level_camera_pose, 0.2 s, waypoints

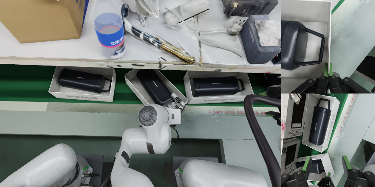R 450 563 184, 1 90 43, 32 40 -86, 68. L 148 848 205, 37 91 21, 66 -9 -74, 4. Camera 945, 0 93 37, 100 0 0
R613641296501590543532540414068 L537712301537591521566491426004

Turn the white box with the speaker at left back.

L543711315528590535584495446000
